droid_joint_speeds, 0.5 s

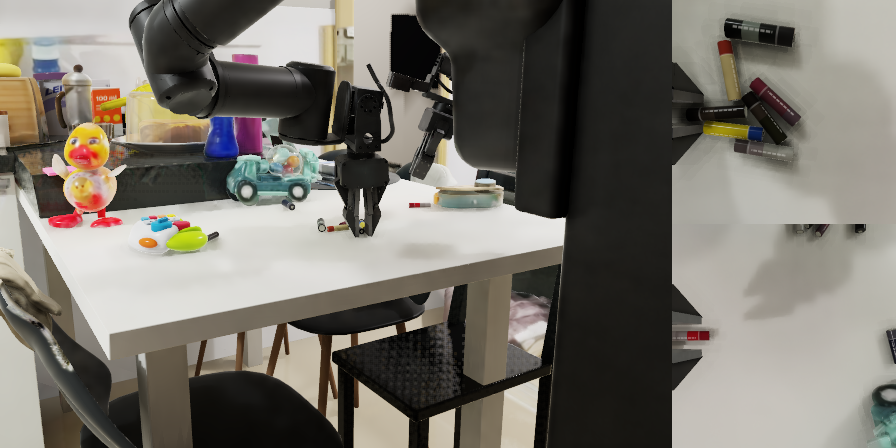R joints -66 -59 75 -115 -54 64 21, 424 -191 78, 16 32 -93, 90 -44 0, 19. L joints -55 34 -85 -109 136 32 80, 295 28 15, 4 -5 -100, -31 -95 4, 17. Camera -587 600 272, 84 -50 -23, -51 -86 0

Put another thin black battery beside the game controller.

[0.00, 0.00, 0.00, 0.00, 0.00, 0.00, 0.00, 0.82, -0.13, 0.02, -0.12, -0.04, 0.07, -0.08, -0.05, 1.00]
